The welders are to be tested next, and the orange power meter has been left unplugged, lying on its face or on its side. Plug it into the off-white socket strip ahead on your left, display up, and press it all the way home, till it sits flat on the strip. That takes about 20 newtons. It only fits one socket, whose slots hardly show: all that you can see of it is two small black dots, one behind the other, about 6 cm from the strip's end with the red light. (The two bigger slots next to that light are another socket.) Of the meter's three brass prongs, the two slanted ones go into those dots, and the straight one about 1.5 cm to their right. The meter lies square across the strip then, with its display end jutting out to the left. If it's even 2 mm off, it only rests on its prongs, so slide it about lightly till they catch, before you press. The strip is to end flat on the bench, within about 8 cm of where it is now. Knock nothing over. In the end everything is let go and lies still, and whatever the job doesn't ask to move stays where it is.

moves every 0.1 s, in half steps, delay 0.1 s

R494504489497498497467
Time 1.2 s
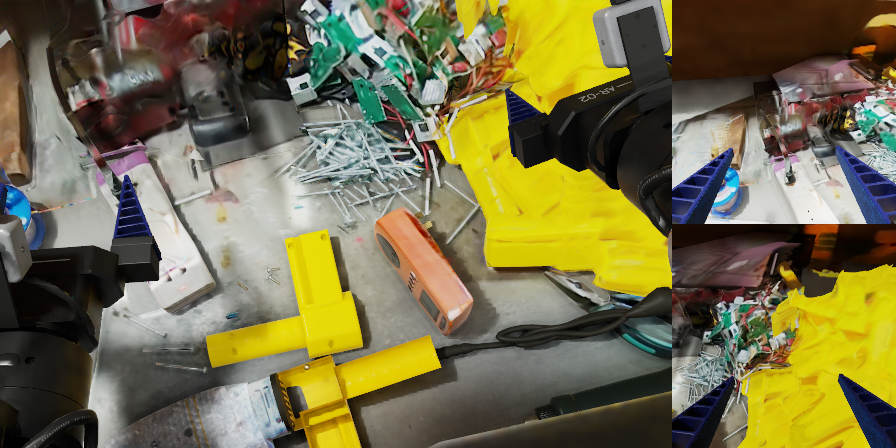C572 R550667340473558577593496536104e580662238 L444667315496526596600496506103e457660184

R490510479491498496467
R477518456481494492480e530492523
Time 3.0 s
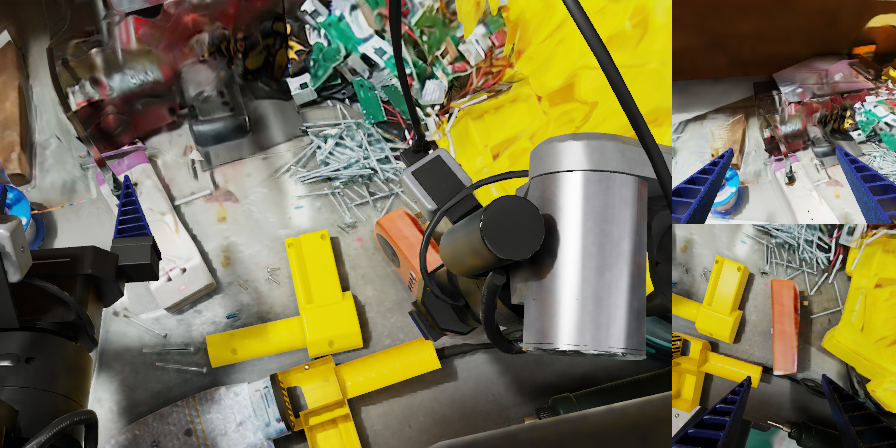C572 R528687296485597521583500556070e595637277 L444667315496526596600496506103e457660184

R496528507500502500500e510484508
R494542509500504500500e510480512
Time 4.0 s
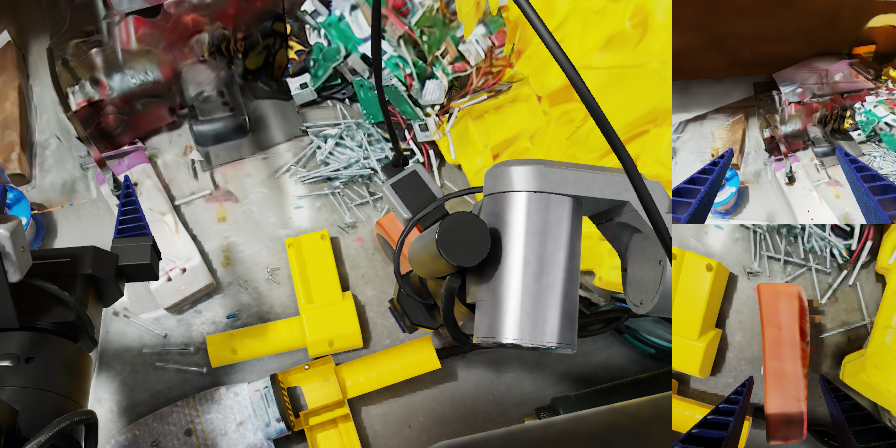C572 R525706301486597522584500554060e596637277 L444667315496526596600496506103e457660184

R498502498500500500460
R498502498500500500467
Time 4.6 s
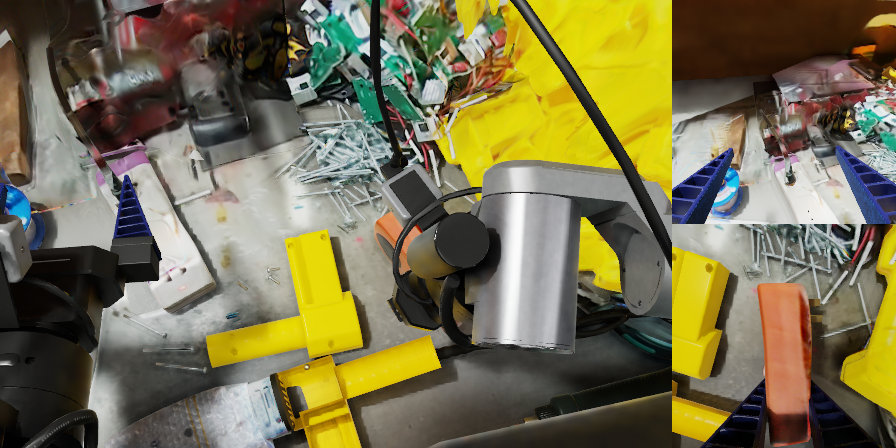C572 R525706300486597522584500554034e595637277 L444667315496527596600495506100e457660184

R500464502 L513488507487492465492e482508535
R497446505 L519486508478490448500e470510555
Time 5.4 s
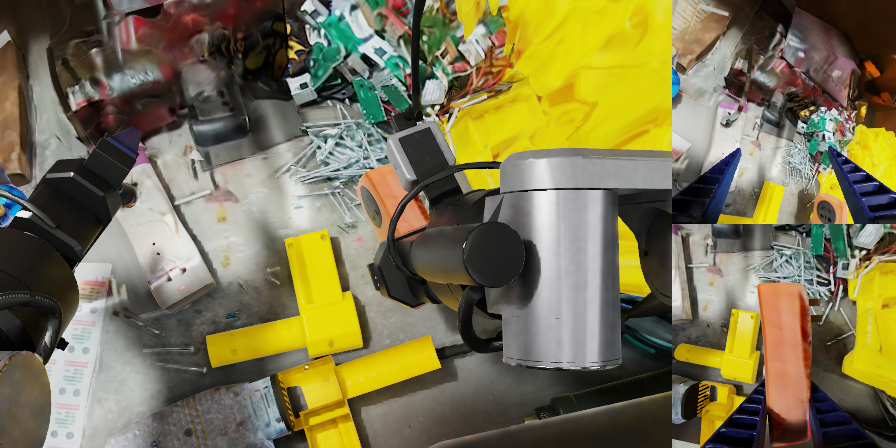C572 R516685303475590535592512537034e595632282 L454664317511565576554433550088e453661219

R424480510516536548490 L534488513451456441500e446454591
R423484508512532550490e491552455 L532490513451452444500e378438562
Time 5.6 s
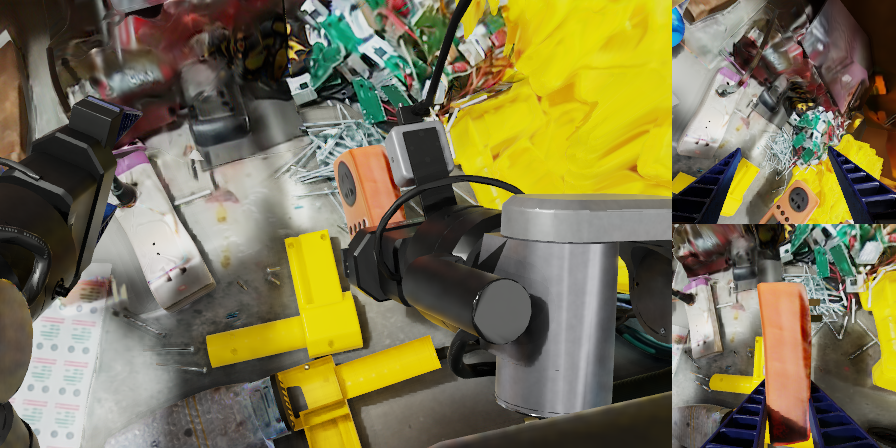C572 R508682306465582546593526524034e594637278 L458663318516573566529433568088e452658230

R426486511510530551490e491554447 L529502508441444449500e367418557
R426486513509530553490 L533504507434436447500e396408566
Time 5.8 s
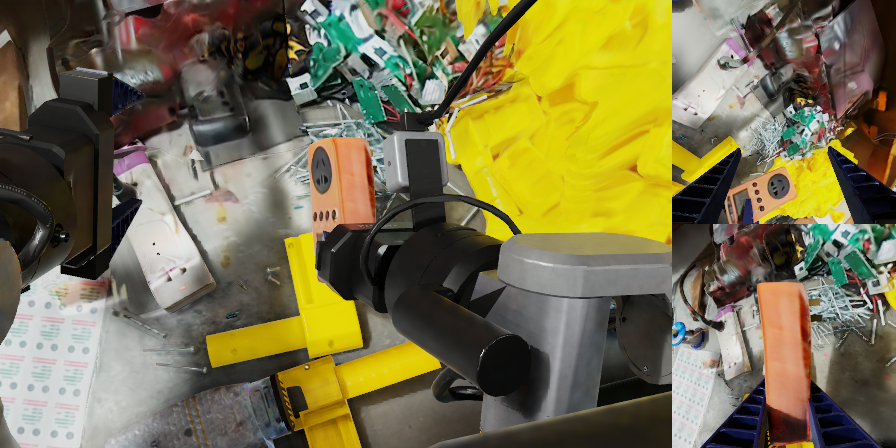C572 R499680307457572555589543515034e593643273 L461662319520580557506441580088e443653236

R428494511507528555490 L533506509427428450500e427402574
R426496511506524557490 L530504511426424455500e457404577
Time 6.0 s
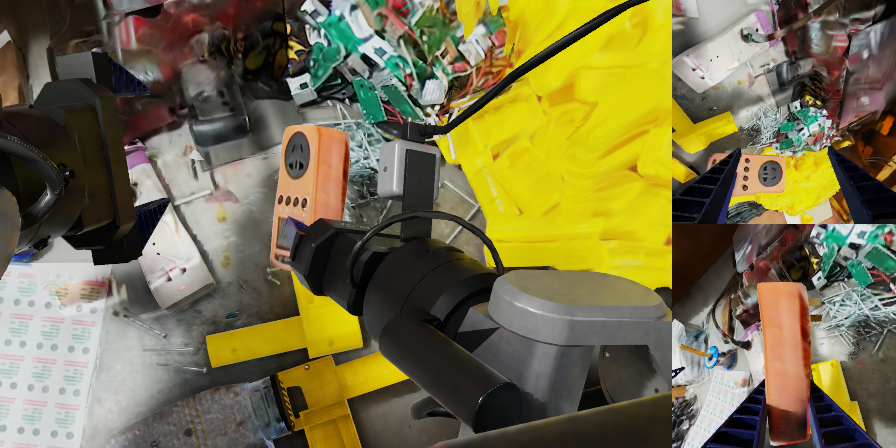C572 R491678309449559563579560507034e591649266 L464662320525586544480460589088e434645242

R432502510503520554490 L530504511426424466500e484410576
R436502511501516551490 L530506511430430475500e505418571
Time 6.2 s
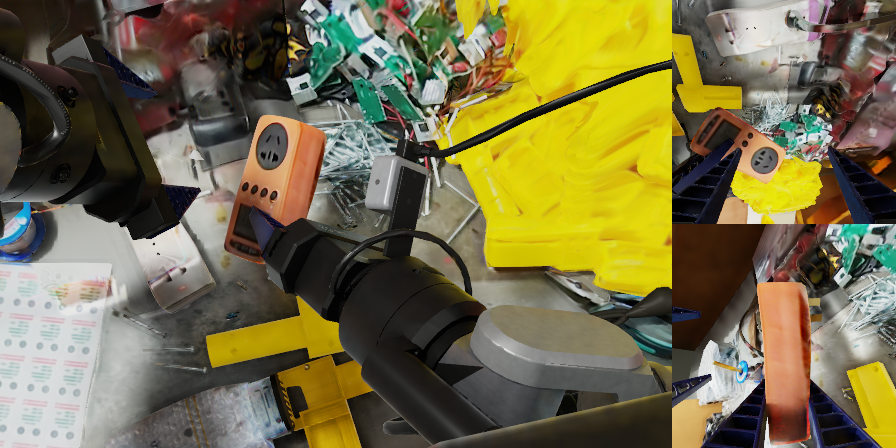C572 R483677311443546568565576503034e589654257 L468663320529592528451489587088e431636249

R450504512501512543490e466534421 L525508509444446486500
R461506510501510535490e466526431 L519508508453454490500
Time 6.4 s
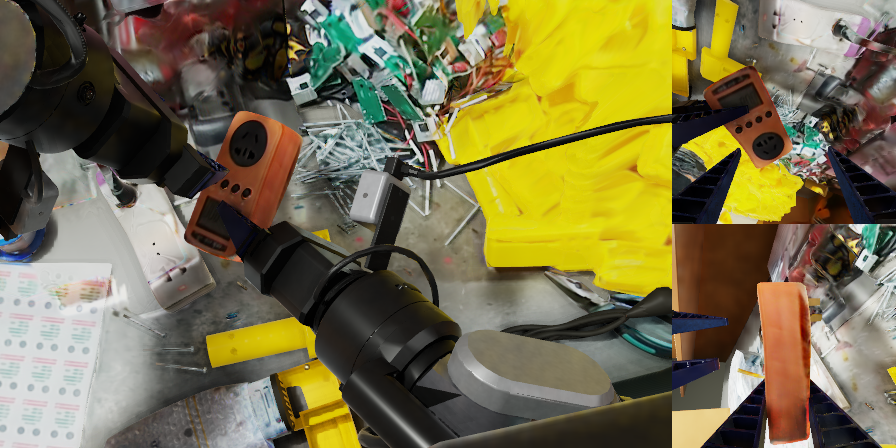C572 R476677311439534572549587500034e586658249 L471663321532594512432514572088e432628256

R478506510501508523490 L518504504469470493500
R484504507501504513490 L508504502480482496500
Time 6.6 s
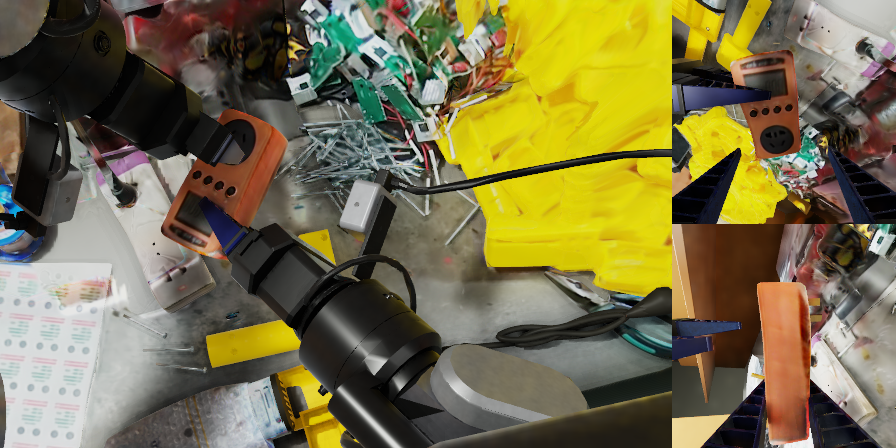C572 R472677312438527574539592499034e582661243 L473664322534594503423526558088e434624260

R494500507501502506490 L504502499490492498500e494480507
R499498504 Le489486502
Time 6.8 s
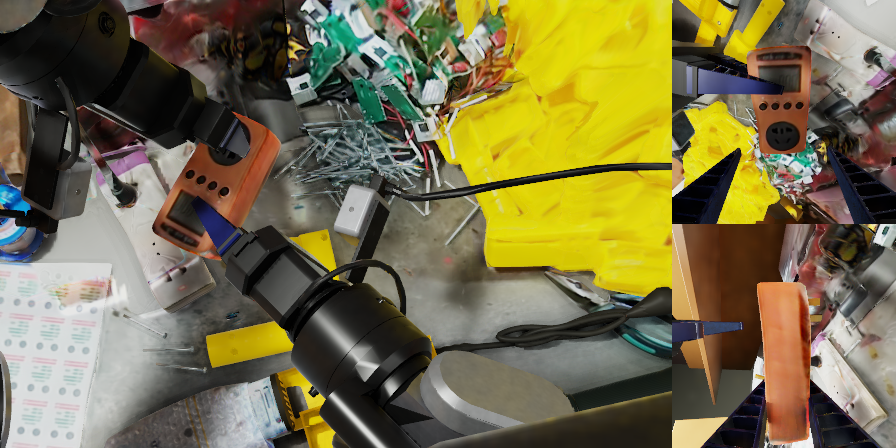C572 R471678312438524574535594499034e581661240 L474664322535594500420530552088e435622262

R501496504
R502496502
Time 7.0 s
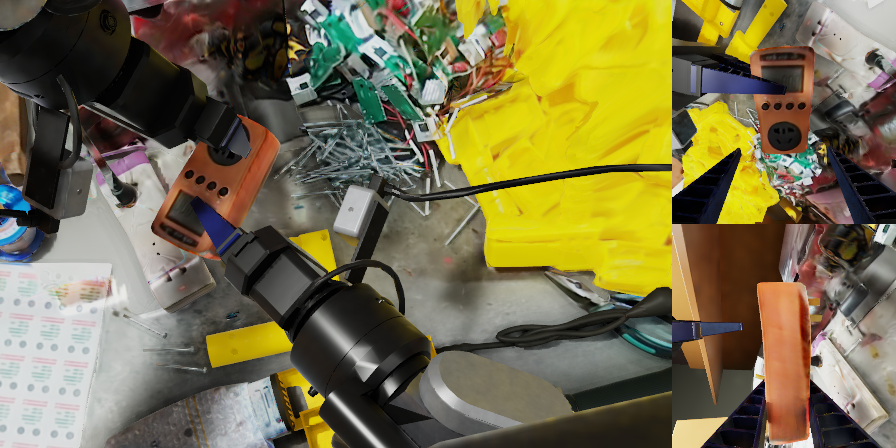C572 R471678312438524574535594499034e581662240 L474664322535594499420530552088e434621262

R502496502
R502496502
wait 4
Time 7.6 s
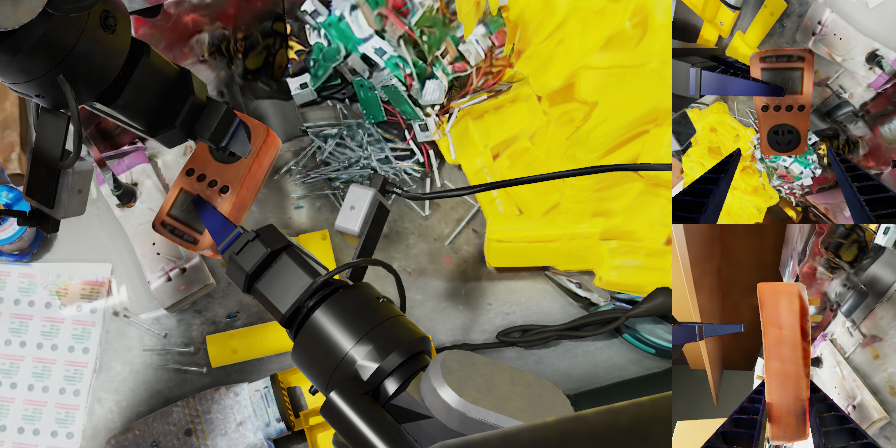C572 R471678313438524575535594499034e581662240 L474664322535594499420530551088e434621262

L504506501500500500495
L506512501500500500495
L512530501
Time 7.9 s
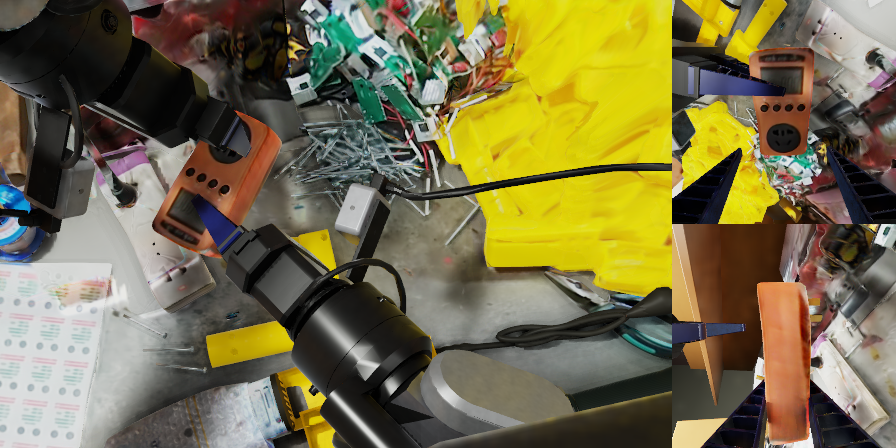C572 R471678313438524575535594499034e581662240 L474665322535594499420530551085e434621262

L516542499e488504491
L517548496e484502490
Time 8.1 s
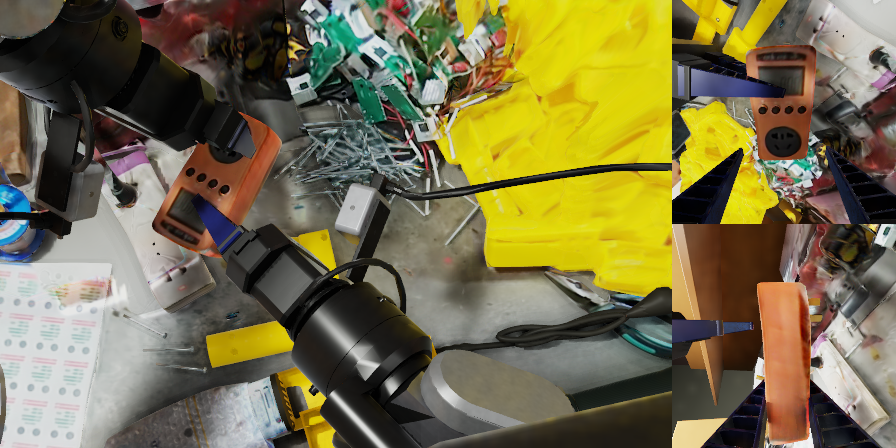C572 R471678313438524575535594499034e581662240 L476668323535594500420531551084e434622261

L509548498
L511534496
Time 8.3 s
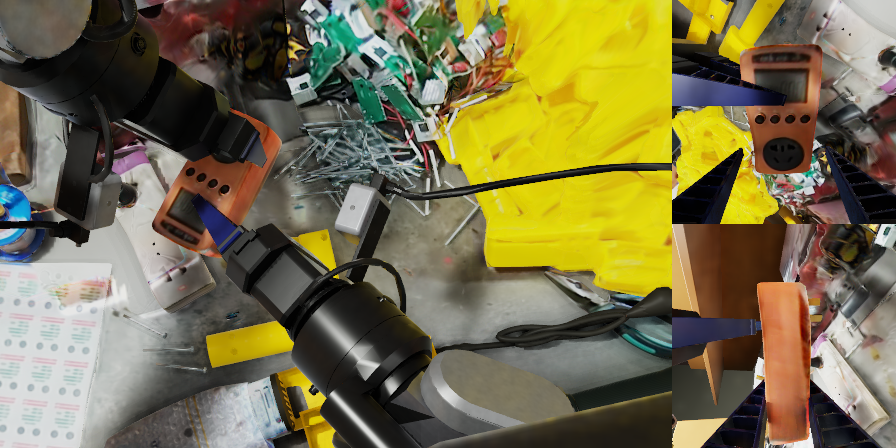C572 R471678313438524575535594499034e581662240 L477673323535594500420530551084e433622260

L509522498
L504510501502500500460e488492497
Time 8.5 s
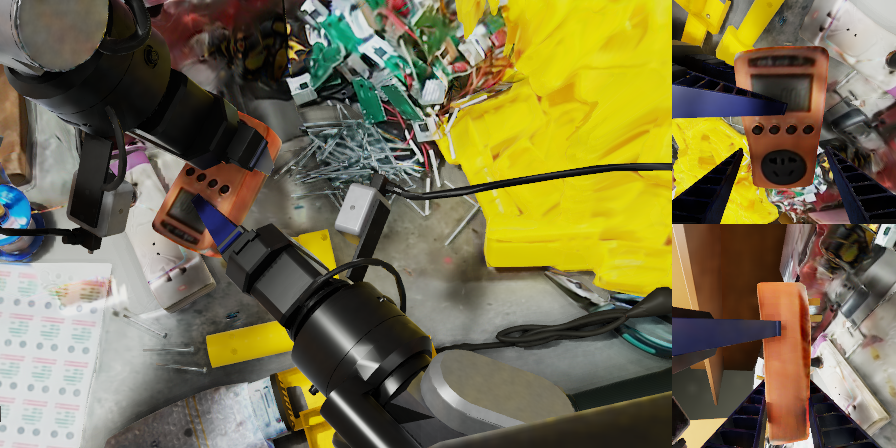C572 R471678313438524575535594499034e581662240 L478676322535594499420530551084e433623260

L502506498502500500460e484488497
L496500499502502502460
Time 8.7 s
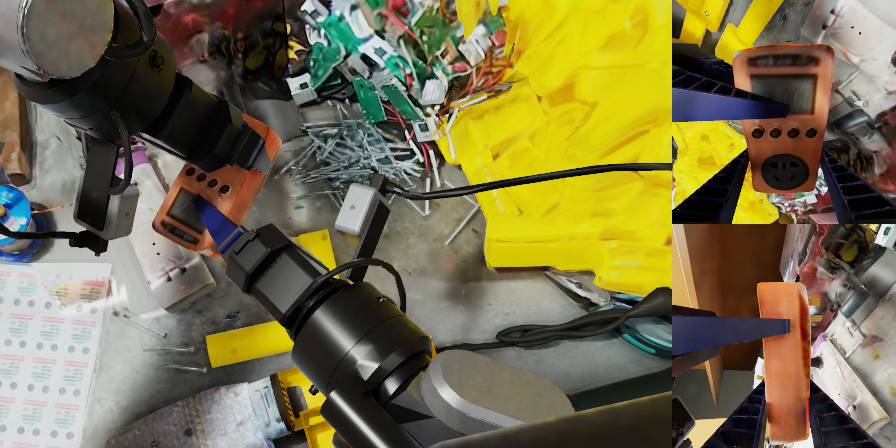C572 R471677313438524575535594499034e581662240 L479676322535594500420531551065e432623260

L498502500500502500460
L498502500500502500460
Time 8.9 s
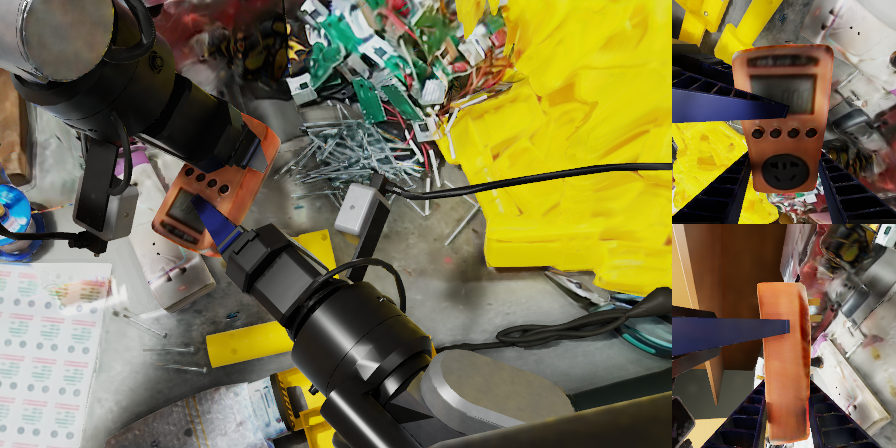C572 R471677313438524575535594499034e581662240 L479676322535594500420530551061e431622260

L498502500500500502460
hold
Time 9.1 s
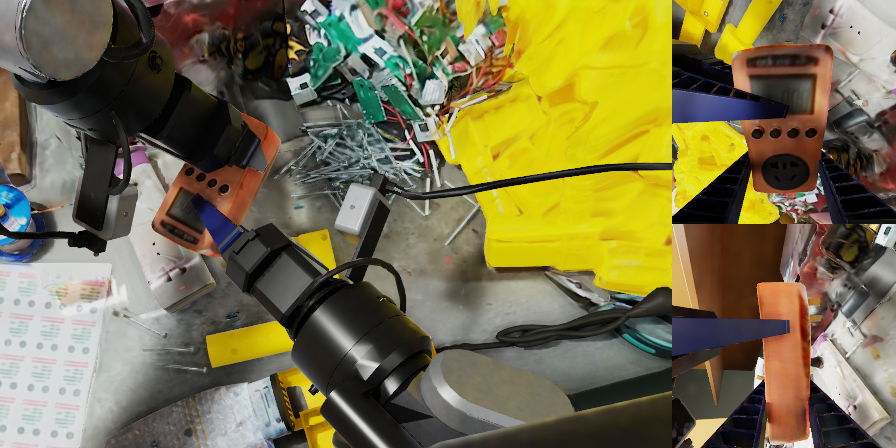C572 R471677313438524575535594499034e581662240 L479676322535594500420530552061e432622260

R500500500500500500535
R500500500500500500535
R506498491500500500529
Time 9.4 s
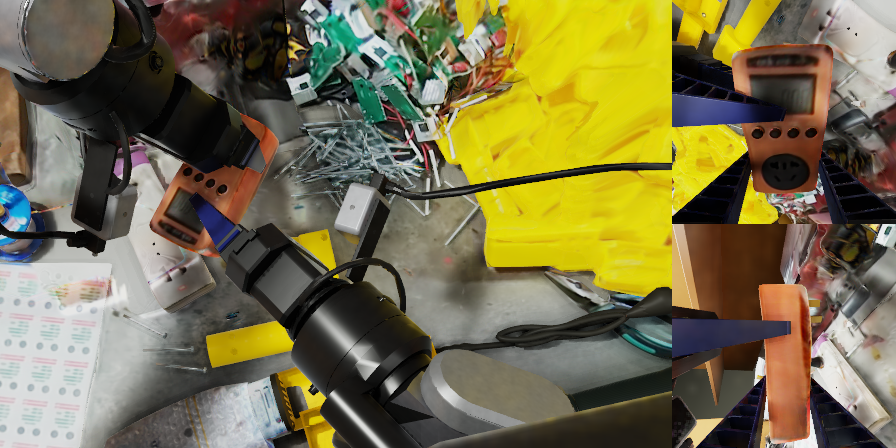C572 R471677313438524575535594499049e581662240 L478677322534594500420529552061e432622260

R514496484500500500509
R529494467e537494491 L495500495502504502490e486486499
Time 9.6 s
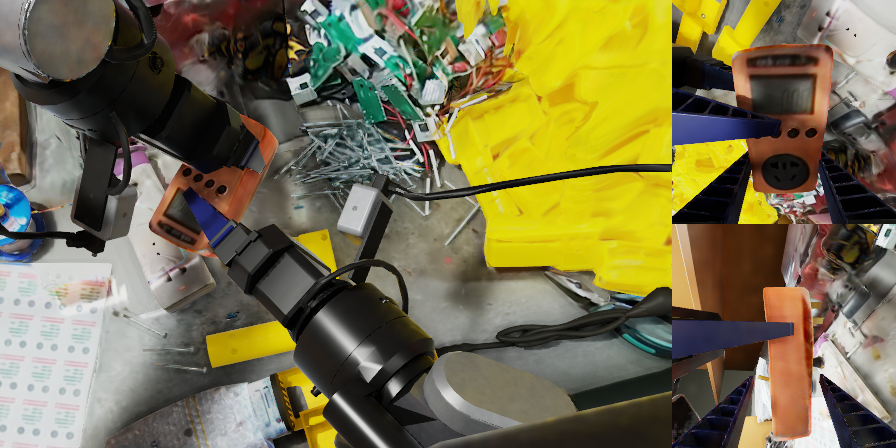C572 R472677312438523575534594500067e582661239 L478677322534594500419529552061e431622260

R544488456e551492482 L488504491501510504490e482482498
R572484470 L465510484503520513490
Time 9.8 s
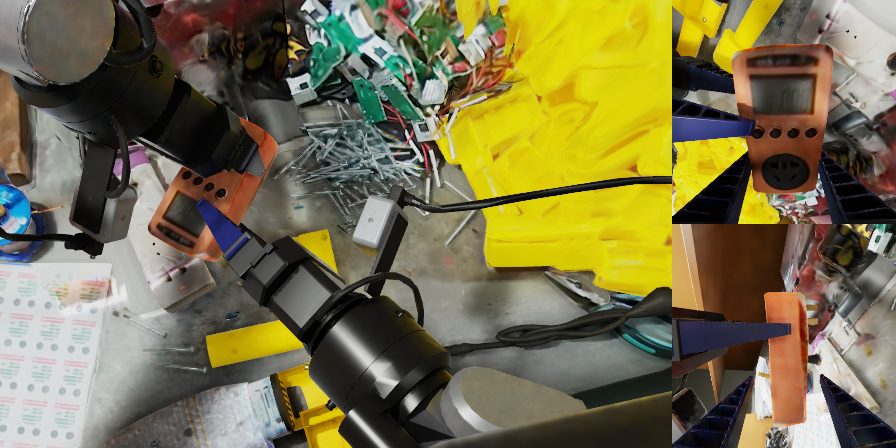C572 R476676309438523575535594500067e586661238 L477677321533594499421529554061e430621260

R596484490 L452516475506528520490
R591486505 L430522465508540528490
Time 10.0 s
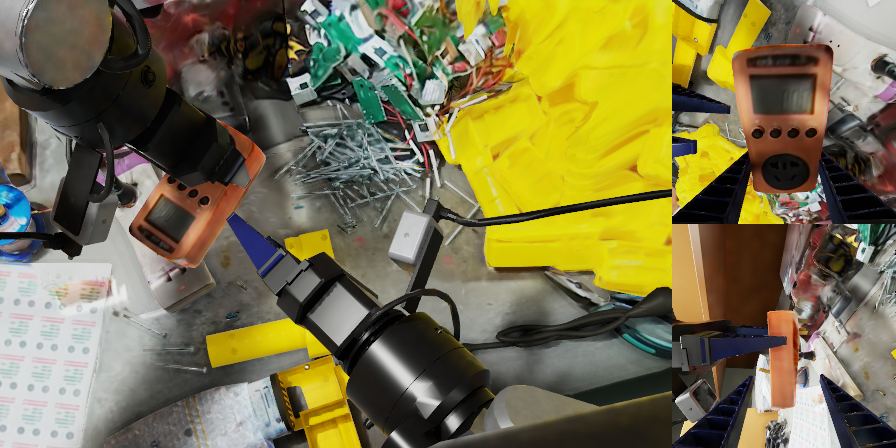C572 R484674306438523575535594500067e595659236 L473678320528596498424523561061e428619259

R574488508 L419528456509548533490
R550492507 L423538457508544530490
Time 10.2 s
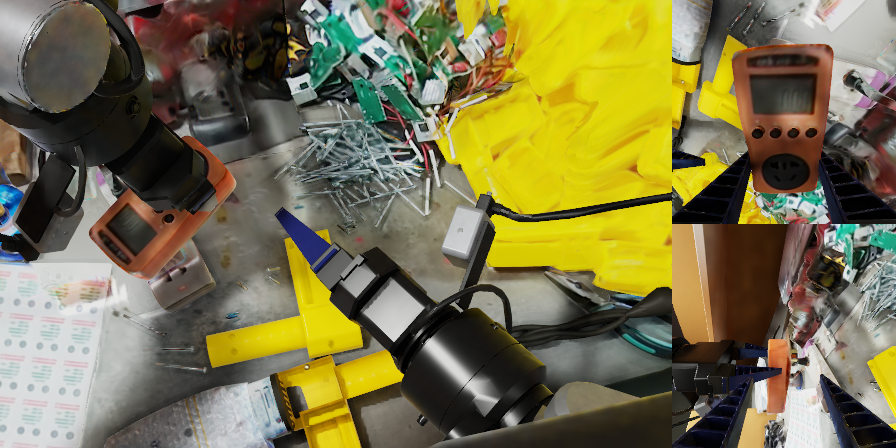C572 R493673307438523575535594500067e603655235 L465681316517599498433513573061e425619257

R532496505 L433548461506540528490e463490472
R512498501 L462556478503524515490e479498481
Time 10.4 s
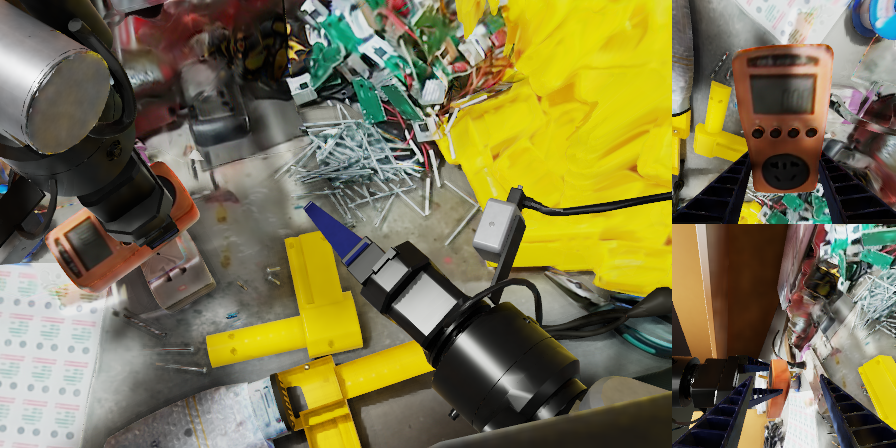C572 R498672308438523575535594500067e608653235 L457685311506600499444504583061e421618254

R504500499e498502489 L486558491501508506490
Re496504489 L498544498
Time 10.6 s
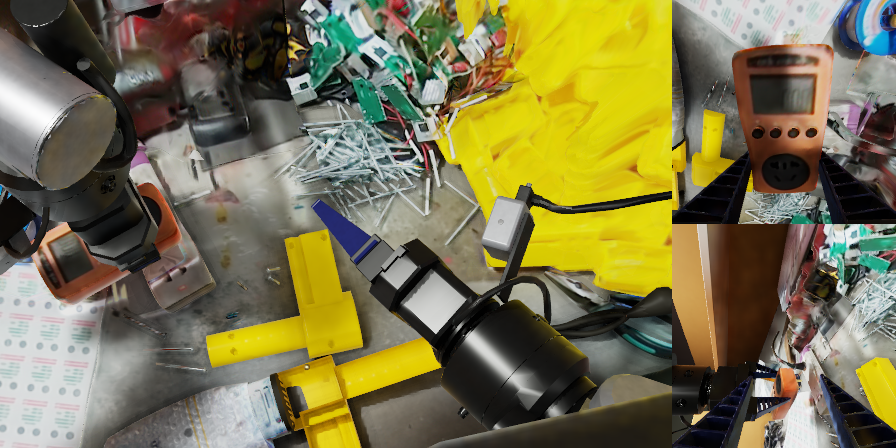C572 R499672308438523575535594500067e609652235 L454691310501600499450501587061e419618252

L500528498
L500512502
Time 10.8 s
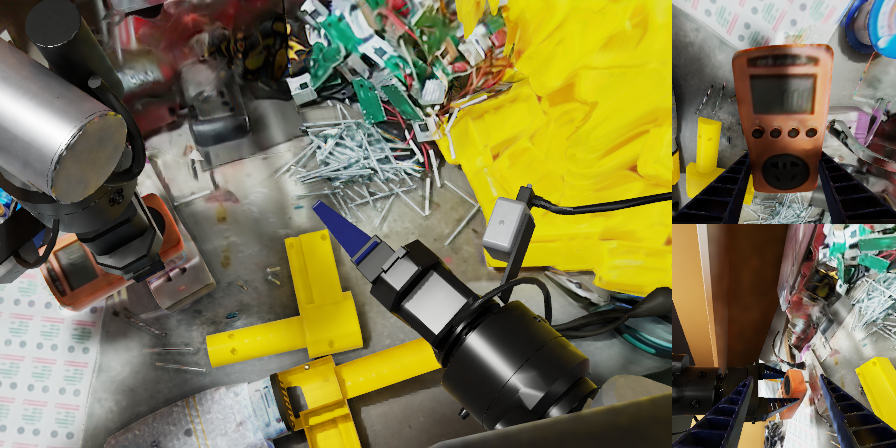C572 R499672308438523575535594500067e608652234 L454695309500600499450501587061e420620252

L500504500
hold
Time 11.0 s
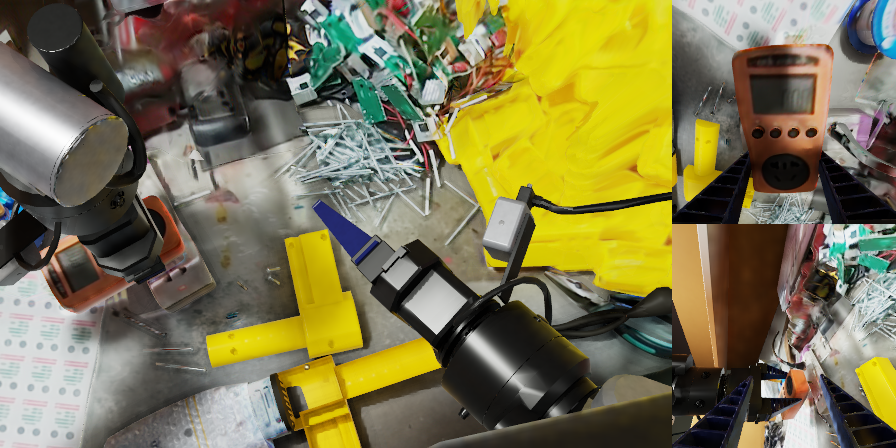C572 R499672308438523575535594500067e608652234 L454696309500600499450501587061e420621252

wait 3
L502504502
L502506500
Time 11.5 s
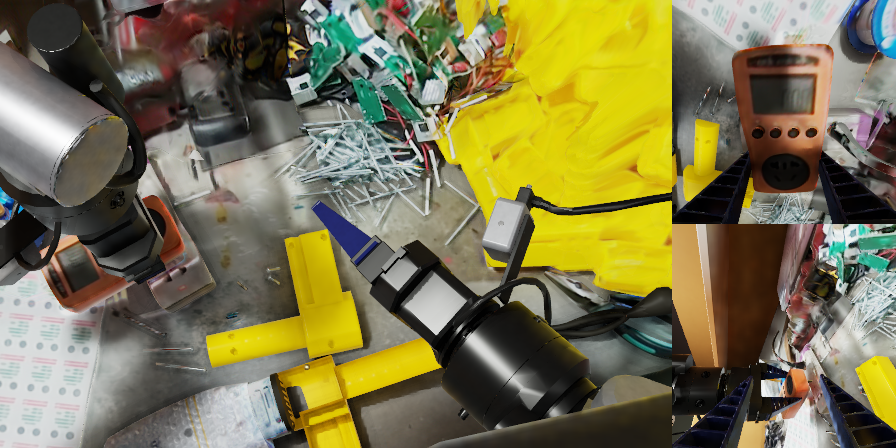C572 R499672308438523575535594499067e608652234 L454696309500600499450501587061e420621252

L500510498
L500514498
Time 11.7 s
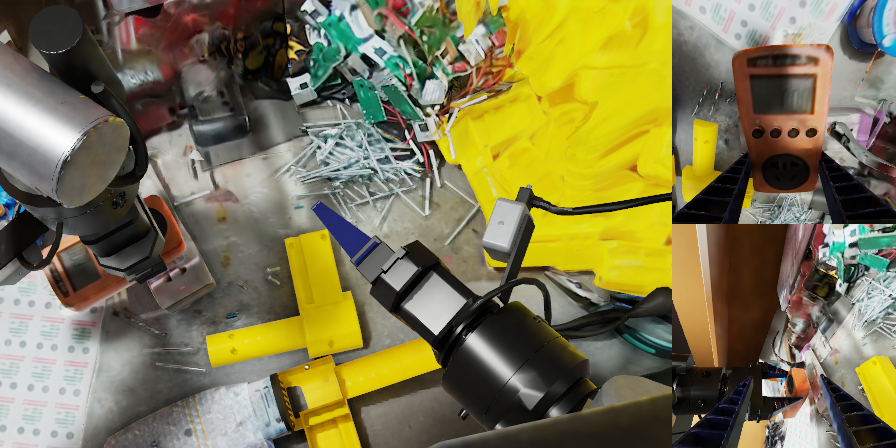C572 R499672308438523575535594499067e608652234 L454697309501600499450501587061e420621252

L500512500
L500510500
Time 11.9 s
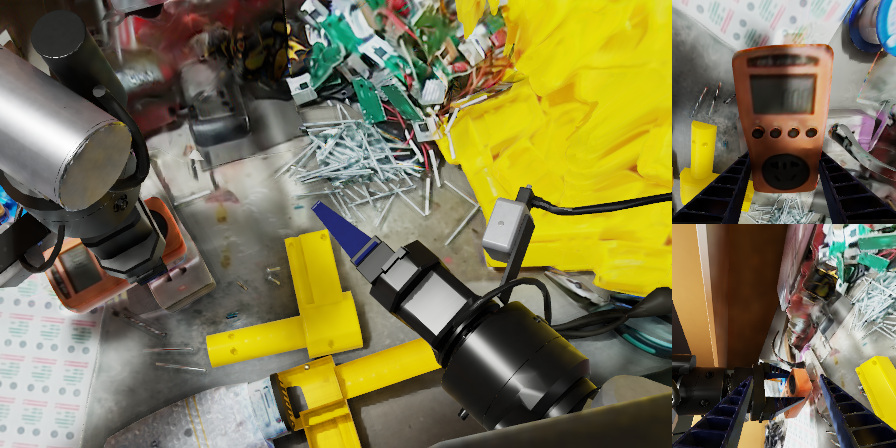C572 R499672308438523575535594499067e608652234 L454698309501600499450501587061e420621251

L500508500
L500510498
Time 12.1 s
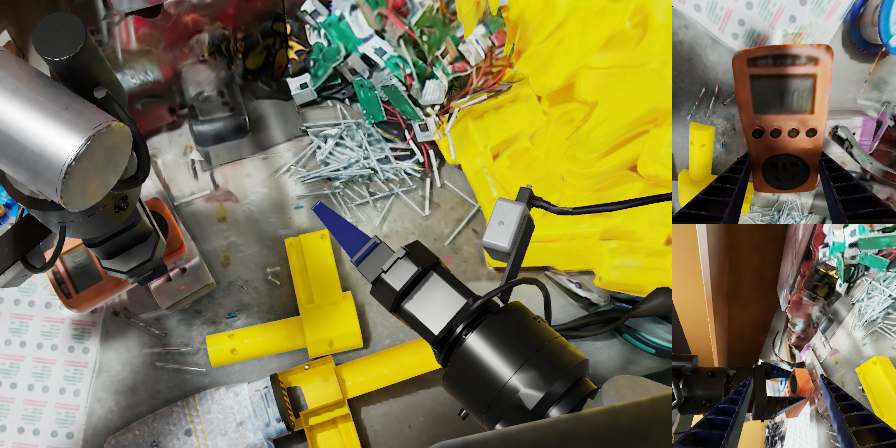C572 R499672308438523575535594499067e608652234 L454699309500600499450501587061e420622251

L500508500
L500508498
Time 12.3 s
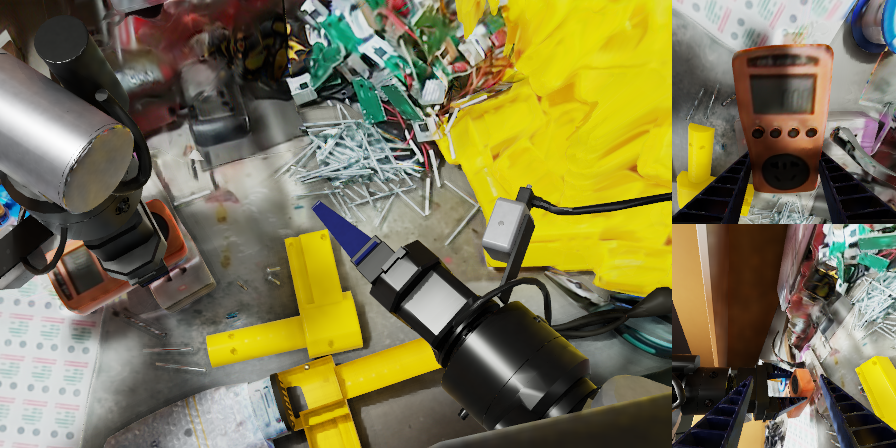C572 R499672308438523575535594499067e608652234 L454700309500600499450501587061e421622251

L500504500
hold
